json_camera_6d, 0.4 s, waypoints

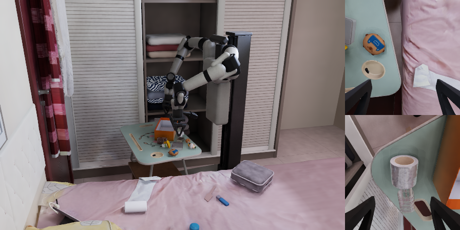R -41 -26 2274, -10 93 34, -12 33 -94, 67. L 27 91 1699, -1 94 34, 21 33 -92, 79. Camera 851, 0 -94 -34
{"right": {"position": [-0.041, -0.026, 2.274], "rotation": [0.987, 0.139, -0.077, -0.120, 0.331, -0.936], "gripper": 0.067}, "left": {"position": [0.027, 0.091, 1.699], "rotation": [0.978, -0.065, 0.199, 0.209, 0.334, -0.919], "gripper": 0.079}}

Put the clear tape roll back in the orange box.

{"right": {"position": [-0.039, 0.038, 2.298], "rotation": [0.987, 0.138, -0.076, -0.118, 0.333, -0.935], "gripper": 0.068}, "left": {"position": [0.027, 0.091, 1.699], "rotation": [0.978, -0.065, 0.201, 0.211, 0.334, -0.919], "gripper": 0.080}}
